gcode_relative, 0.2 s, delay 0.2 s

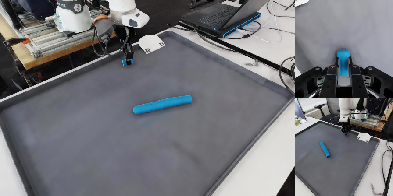R 373 29 20, 1 1 -100, 91 -41 0, 16. Camera 926 -347 478, -53 46 -71, 65 76 1

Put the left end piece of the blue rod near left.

G91 G1 X0.0 Y0.0 Z0.0 A0.0 B0.0 C0.0 S0.4
